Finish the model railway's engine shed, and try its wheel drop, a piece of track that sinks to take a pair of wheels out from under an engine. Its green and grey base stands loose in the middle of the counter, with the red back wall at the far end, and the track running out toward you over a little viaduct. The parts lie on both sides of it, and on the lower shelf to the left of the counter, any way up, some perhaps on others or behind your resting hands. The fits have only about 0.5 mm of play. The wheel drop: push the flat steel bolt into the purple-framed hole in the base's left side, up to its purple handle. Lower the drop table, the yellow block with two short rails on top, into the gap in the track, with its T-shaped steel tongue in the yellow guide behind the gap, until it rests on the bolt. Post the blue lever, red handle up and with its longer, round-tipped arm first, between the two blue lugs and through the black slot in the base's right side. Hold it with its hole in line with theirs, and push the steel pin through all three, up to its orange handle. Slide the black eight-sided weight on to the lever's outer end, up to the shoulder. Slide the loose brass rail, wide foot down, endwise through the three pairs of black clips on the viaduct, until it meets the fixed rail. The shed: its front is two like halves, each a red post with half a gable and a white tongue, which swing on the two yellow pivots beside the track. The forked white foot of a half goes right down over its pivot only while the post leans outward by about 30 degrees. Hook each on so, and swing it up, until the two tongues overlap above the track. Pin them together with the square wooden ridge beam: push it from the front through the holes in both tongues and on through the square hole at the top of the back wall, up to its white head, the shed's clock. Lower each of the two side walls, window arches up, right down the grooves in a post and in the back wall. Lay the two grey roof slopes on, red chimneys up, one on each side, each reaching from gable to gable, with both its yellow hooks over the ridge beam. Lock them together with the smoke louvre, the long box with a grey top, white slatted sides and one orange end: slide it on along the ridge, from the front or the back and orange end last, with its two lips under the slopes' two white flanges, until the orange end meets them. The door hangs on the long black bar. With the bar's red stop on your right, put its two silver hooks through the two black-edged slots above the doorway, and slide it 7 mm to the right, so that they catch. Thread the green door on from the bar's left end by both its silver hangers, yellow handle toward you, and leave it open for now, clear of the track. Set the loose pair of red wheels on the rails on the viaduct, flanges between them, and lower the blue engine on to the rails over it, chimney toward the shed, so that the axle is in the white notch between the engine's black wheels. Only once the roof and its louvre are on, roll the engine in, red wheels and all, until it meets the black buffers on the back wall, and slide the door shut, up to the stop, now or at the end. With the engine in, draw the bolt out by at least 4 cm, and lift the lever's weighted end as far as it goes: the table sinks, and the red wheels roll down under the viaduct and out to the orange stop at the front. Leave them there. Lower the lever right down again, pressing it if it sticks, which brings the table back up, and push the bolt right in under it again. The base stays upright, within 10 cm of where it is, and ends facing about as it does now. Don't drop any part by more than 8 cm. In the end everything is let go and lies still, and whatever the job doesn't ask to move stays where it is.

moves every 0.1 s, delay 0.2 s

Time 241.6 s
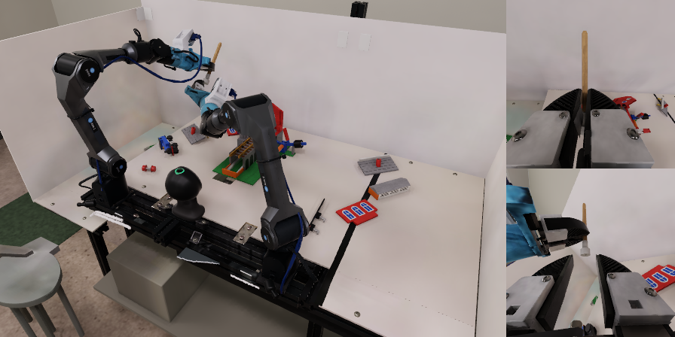C535 R461617540485489598579559519039 L463608559560543567580478444009

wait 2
R500498508
R500497515
R500498518501500499500
R500502517
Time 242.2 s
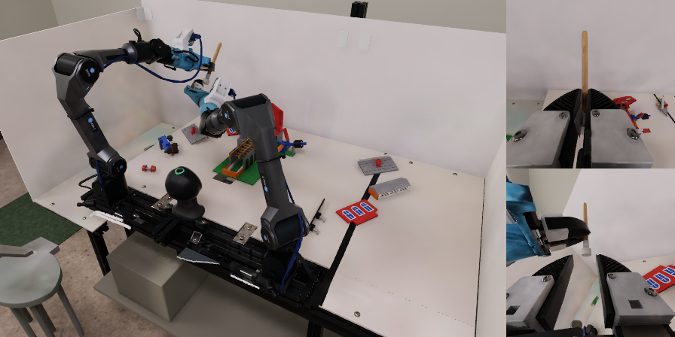C535 R460616541485488598578559519039 L463608559560543567580478444009

R502504514
R503504512
R502503511
R502502511
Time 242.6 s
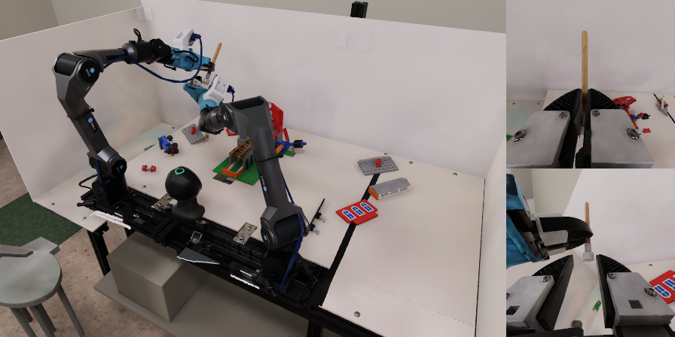C535 R459615546484486598578559521039 L463608559560543567580478444009

R502502511
R502503510
R503503507
R503504504
